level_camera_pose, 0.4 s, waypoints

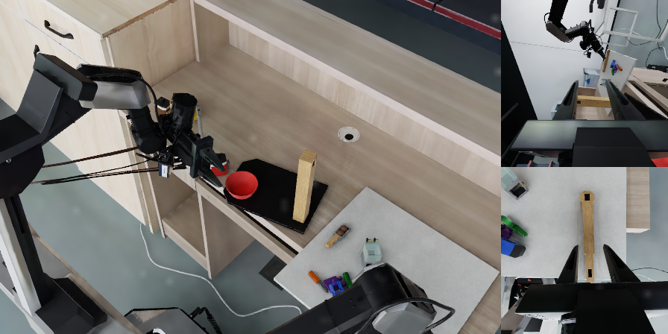R 315 1028 417, 45 71 54, 77 0 -64, 41. L -70 865 729, 62 2 -78, -14 99 -8, 45. Camera 1073, 0 75 66, 100 0 0
R579757354545571554577500436041 L482716432562502422486599492045

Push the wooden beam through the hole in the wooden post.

R580760357545570555578500437041
